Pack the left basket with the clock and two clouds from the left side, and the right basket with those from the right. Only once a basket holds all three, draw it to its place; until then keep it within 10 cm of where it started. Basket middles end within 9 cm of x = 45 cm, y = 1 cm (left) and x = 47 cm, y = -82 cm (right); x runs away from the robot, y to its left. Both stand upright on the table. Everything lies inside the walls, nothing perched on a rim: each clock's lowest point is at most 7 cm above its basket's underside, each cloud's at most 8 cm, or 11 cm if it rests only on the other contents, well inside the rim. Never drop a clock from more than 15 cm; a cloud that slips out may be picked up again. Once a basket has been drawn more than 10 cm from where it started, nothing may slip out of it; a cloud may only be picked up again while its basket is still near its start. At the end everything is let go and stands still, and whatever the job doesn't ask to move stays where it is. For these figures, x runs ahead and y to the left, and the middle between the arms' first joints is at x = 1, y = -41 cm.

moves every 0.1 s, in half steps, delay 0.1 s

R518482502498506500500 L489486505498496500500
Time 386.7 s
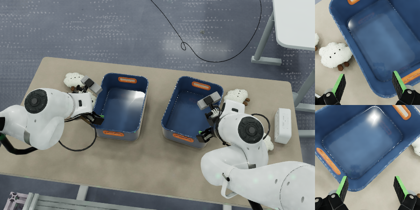C556 R549742383487584553585482550090e583632255 L437743400523585547581510443090e379632281

R537462504496510502500 L475472511496492500500
R569426506492520503500 L450442520492486501500
R587408506489526505500 L432424524490482499500
R604406508485534506500 L419416532486476500500
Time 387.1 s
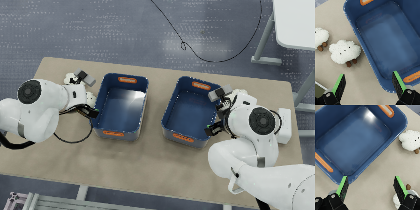C556 R562730385492586551591486538090e584632249 L428733404519587545587507451090e378632277

R608416509483538508500 L419422532484472500500
R616440512479544509500 L416436536482468502500
R624456511477550509500 L408446539480464502500
R618480514481544506500 L414470536482468500500
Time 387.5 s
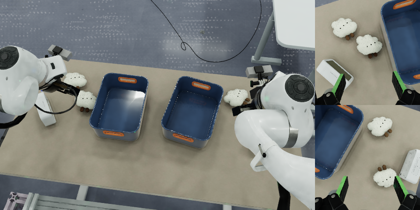C556 R583717386499591541599496512090e584633245 L412720410511592539595502469090e376632274

R609494515485538506500 L428486537486474500500
R574502509489526505500 L454498522490484501500
R547498504492514503500 L469498514494490501500
R512498503498506500500 L491498505
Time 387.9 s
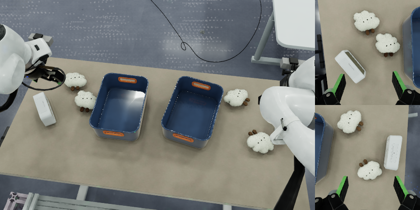C556 R603715389504595531599500488090e584632253 L398717416505595531599500486090e378632280

R506500499 L494500503
hold
hold
hold
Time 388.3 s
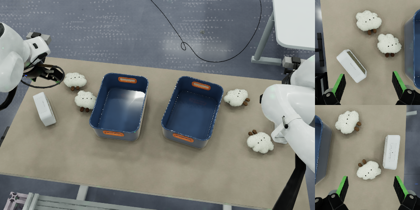C556 R604715388504595531599500487090e585632255 L397717416504595531599500487090e378632281

R521512506492502501500 L490512499494490499500
R540526513486504502500 L479524496488478499500
R578556531470506506500 L451552494475454497500
R597574541463508506500 L433572492467436496500
R589586538465508508500 L431582494465436496500
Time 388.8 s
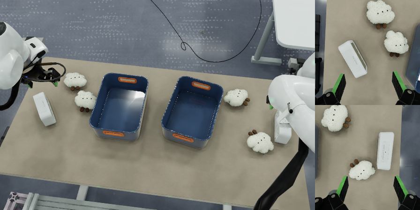C556 R615724391503599517598500482090e587632267 L390725414500598519599497513090e379632286

R564584533472506505500 L447578498469444496500
R525556511484504504500 L473554497481466496500
R511532507 L486532500492486497500
R498506500 L500508498
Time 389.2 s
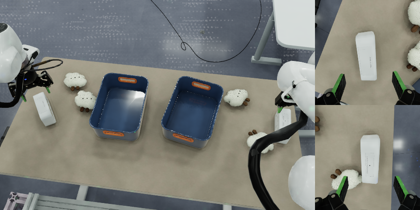C556 R626740396501600499598499478090e591638290 L381740414500600500589500545090e380633300

hold
hold
hold
hold
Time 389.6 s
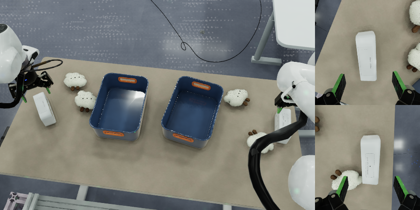C556 R626740396500600500598500478090e591638290 L381740413500600500589500546090e380633300

hold
hold
R500522498500500500479 L500522498500498500479
R502542498500500500479 L498542496500496500479
R502570500500500500481 L498570500502498500483
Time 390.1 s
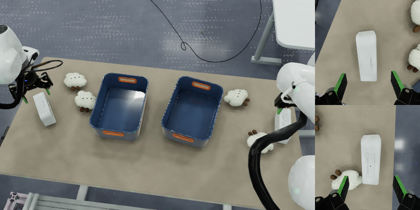C556 R626743396500600499598500478082e591638290 L380742413500600499589500547080e380634301

R502580504500500500492 L498578502502500500494
R500560504 L500558502
R500536504 L500534502
R498508502502500500460 L502508504500500500460
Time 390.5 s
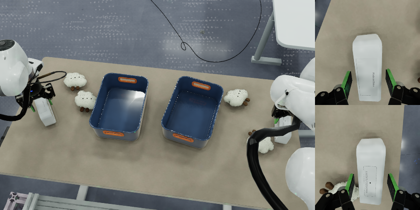C556 R626756396500600499598500478068e592640295 L380756413500600500588500547069e381635307

R500502500502500500460 L502504502500500500460
R500500500500500500460 L502502502500500500460
R498500500500500500460 L500498502500500500460
R500500500500500500460 L500498500500500500460
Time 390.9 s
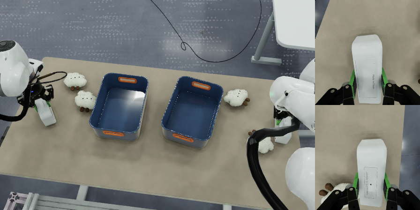C556 R626757396500600500598500478047e592640295 L380757413500600500588500547047e381635307

R500500502500500500460 L500498500500500500460
R500482502500500500460 L512486503500502500460
R500464502 L523474505500504500490
R496418500 L549446508500508500490
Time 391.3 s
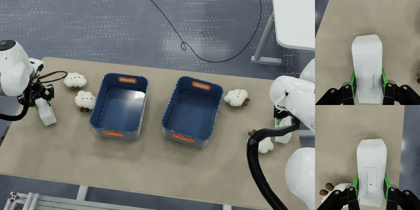C556 R626755396500600500598500478047e592640294 L382755414501600500589500546047e381635307

R494388499 L563430509500512502490
R464386504 L576420511500514502490
R437406512 L574422511500514502490
R400448524498504498490 L576432515500520500490
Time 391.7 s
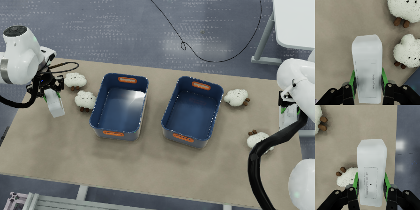C556 R621734397500600501598500478047e590637288 L396741416500600500593500538047e383634304

R384468528498506498490 L584436514498524500490
R376490527498506498490 L593454517498528500490
R379496529500506500490 L597466521498532500490
R383500530500508500490 L601486522500532500490
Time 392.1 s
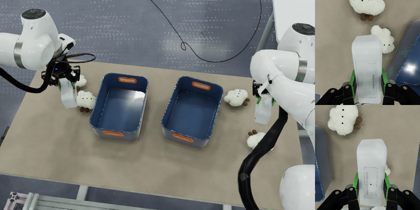C556 R596728403500600500597500475047e585637288 L414729419500600500598500519047e386635305

R381498532500508500490 L601494520500532500490
R377498533500508498490 L599500520500528502490
R377498531498506498490 L597500523500524502490
R391498529500504498490 L583498520500520502490
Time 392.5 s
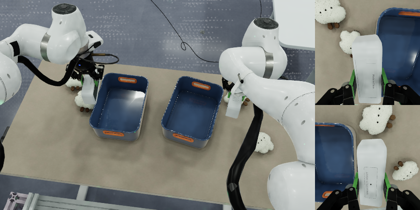C556 R570729409500600500595500470047e581639293 L436729423500600500600500497047e392638313

R403498528500504500490 L568498516500516500490
R436498520 L542498511500510500490
R459498511 L527496507
R489496505 L508498503
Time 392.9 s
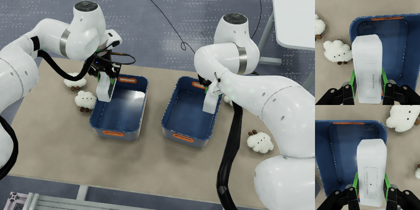C556 R551729413499600500595501468047e576642299 L450728426501600500599499487047e396641319

R498496502
hold
hold
hold
hold
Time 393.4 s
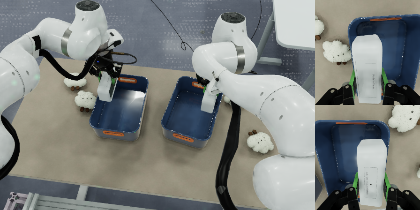C556 R550729414499600500595501468047e576642299 L450728426501600500599500487047e396642320

hold
hold
hold
R500520500 L500520500
R500540498 L500538498
